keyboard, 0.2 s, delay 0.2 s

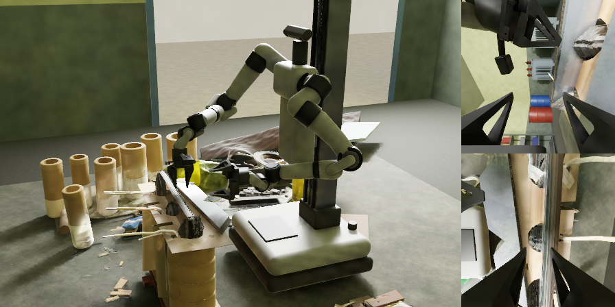R -181 747 1705, 5 94 -35, -93 -8 -35, 40. L -66 714 1656, -94 0 -34, 0 100 0, 88. Camera 843, 0 34 94, 100 0 0

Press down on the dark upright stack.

R> d4 r26 w19 l1
